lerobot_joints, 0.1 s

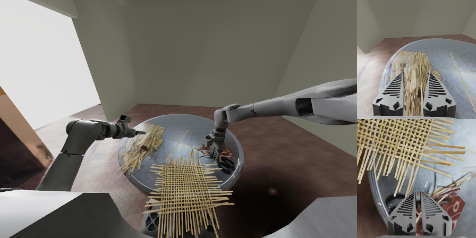R joints 13 -45 -122 -93 15 -20 61, 269 -217 25, 0 0 -100, 92 40 0, 15. L joints 77 29 -12 -119 -24 74 -15, 394 325 150, 79 -17 -59, -20 -98 0, 79. Base. Camera -243 25 592, 89 1 -46, 1 -100 1
{"right_j1.pos": 13.3, "right_j2.pos": -44.5, "right_j3.pos": -122.5, "right_j4.pos": -93.1, "right_j5.pos": 15.3, "right_j6.pos": -19.9, "right_j7.pos": 60.6, "right_grip.pos": 13, "left_j1.pos": 77.0, "left_j2.pos": 29.4, "left_j3.pos": -11.9, "left_j4.pos": -119.5, "left_j5.pos": -23.6, "left_j6.pos": 73.8, "left_j7.pos": -15.5, "left_grip.pos": 66, "forward.pos": 0.0, "left.pos": 0.0, "turn_left.pos": 0.0}

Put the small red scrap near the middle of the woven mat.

{"right_j1.pos": 13.1, "right_j2.pos": -44.3, "right_j3.pos": -122.5, "right_j4.pos": -93.1, "right_j5.pos": 15.3, "right_j6.pos": -20.0, "right_j7.pos": 60.3, "right_grip.pos": 13, "left_j1.pos": 77.0, "left_j2.pos": 29.4, "left_j3.pos": -11.9, "left_j4.pos": -119.5, "left_j5.pos": -23.6, "left_j6.pos": 73.8, "left_j7.pos": -15.5, "left_grip.pos": 67, "forward.pos": -0.2, "left.pos": 0.0, "turn_left.pos": 0.0}
